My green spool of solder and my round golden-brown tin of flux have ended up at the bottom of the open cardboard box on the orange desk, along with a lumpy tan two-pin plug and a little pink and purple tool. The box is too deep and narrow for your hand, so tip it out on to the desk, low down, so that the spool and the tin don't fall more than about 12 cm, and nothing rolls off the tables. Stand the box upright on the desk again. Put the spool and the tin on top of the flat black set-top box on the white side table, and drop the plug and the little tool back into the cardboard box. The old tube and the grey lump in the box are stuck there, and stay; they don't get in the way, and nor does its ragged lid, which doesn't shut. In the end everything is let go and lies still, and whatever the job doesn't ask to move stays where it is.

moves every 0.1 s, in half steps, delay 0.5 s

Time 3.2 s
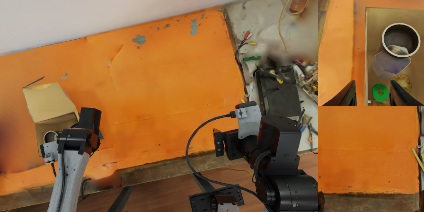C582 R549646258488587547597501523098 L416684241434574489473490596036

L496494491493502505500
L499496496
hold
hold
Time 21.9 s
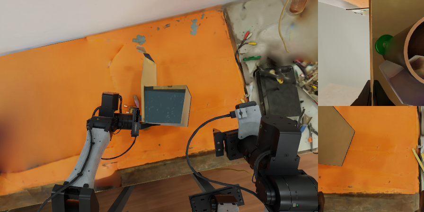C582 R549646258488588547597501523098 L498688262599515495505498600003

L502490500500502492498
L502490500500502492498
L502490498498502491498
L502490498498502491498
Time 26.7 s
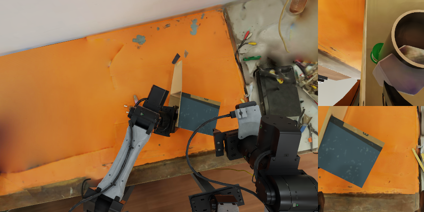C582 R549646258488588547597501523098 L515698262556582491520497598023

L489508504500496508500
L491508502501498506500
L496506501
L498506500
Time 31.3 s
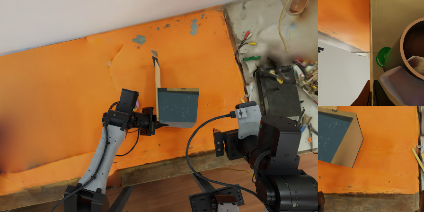C582 R549646258488588547597501523098 L505698262584553492507505600003

L511424523511508451498
L509418524513508450498
L507412524513508448498
L505408526513508448498
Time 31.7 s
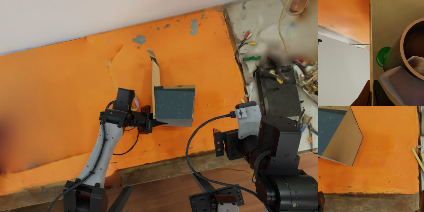C582 R549646258488588547597501523098 L505698264589545491506507600003

L503406525515508448498
L501404523517508450498
L500408518516508454498
L501414516517506459498
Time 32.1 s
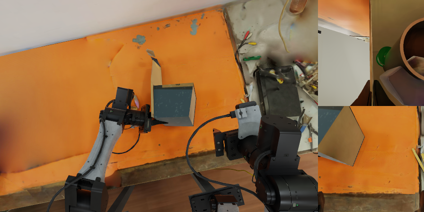C582 R549646258488588547597501523098 L505698264593536489507510599003

L503418515518506463498
L501424513518506465498
L500428510515506467498
L500430508515506468498
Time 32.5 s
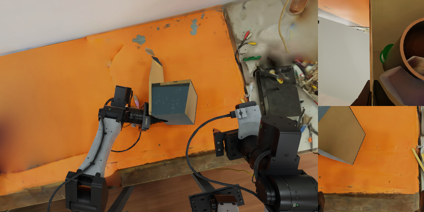C582 R549646258488588547597501523098 L504696266596527489508511599003

L500436508516506473498
L503444507513506476498
L503454503510504482498
L503472495501504486498
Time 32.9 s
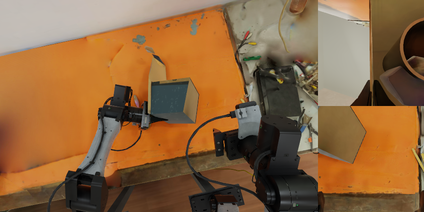C582 R549646258488588547597501523098 L505694267597523489509510599003

L502486492498502491498
L500492492495502495498
L500492492495502495498
L500492492495502495498
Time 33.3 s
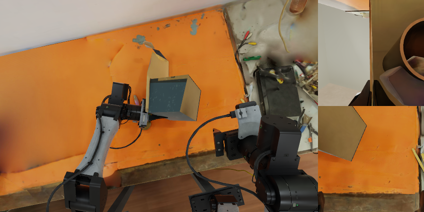C582 R549646258488588547597501523098 L505687269598515489511501599003

L501492494
L501492494
L501492496
L501492496
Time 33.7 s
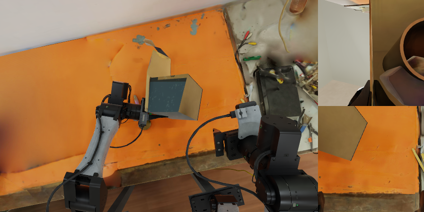C582 R549646258488588547597501523098 L505687269598514489511501599003

L501492496
L501492496
L501492496
L501492496
L501470496
L501450496
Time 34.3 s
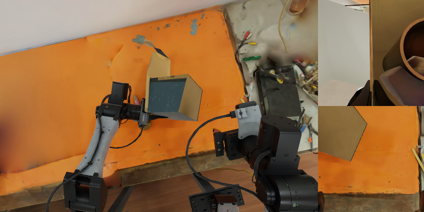C582 R549646258488588547597501523098 L505687269598514489511502599003

L501420496
L500390498503500495498
L502386500508500493498
L485390503518496504498
L472404508524492513498
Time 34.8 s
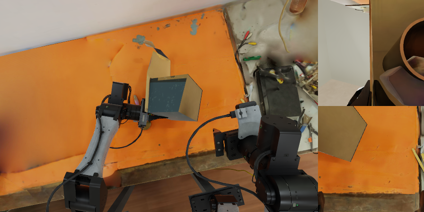C582 R549646258488588547597501523098 L505687268598514488511504599003

L454438513529488527498
L444472514535482538498
L435500518538480551498
L432522522538478561498
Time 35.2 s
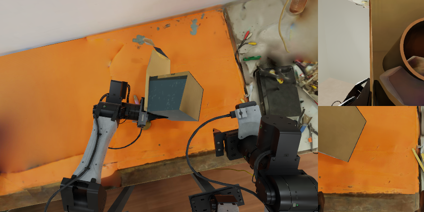C582 R549646258488588547597501523098 L505677268598514489511504599003

L425536523536478567498
L419542523536476569498
L411542522535478573498
L403540522535478575498
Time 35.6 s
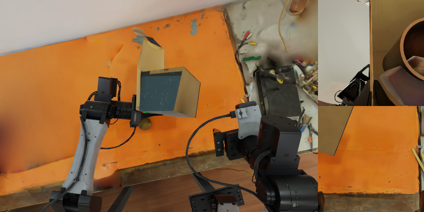C582 R549646258488588547597501523098 L498666270598518496506491599003

L397534523535478575498
L389532521532478577498
L384528516530480578498
L378526514528480580498
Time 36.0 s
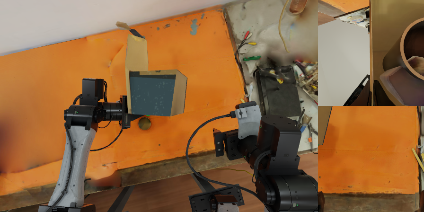C582 R549646258488588547597501523098 L489668271593537507502477597003

R479518504496496499476 L373524511525480581498
R458534507495492497476 L367520508523480583498
R461534508495492497487 L392520507516482567498
R456540513495494495500 L399518505513482564498
